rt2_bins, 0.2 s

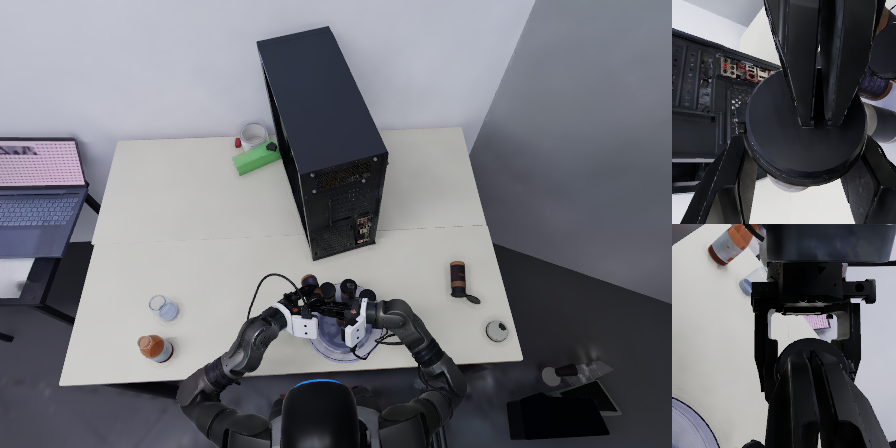R 265 4 208, 19 97 -13, 56 0 83, 0. L 305 15 184, 58 -70 -41, -57 0 -82, 41. Camera -9 -25 1117, 47 -2 -88, -6 -100 -1

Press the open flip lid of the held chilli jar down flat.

0 127 128 129 128 128 128 255 128 128 128 129 127 129 255
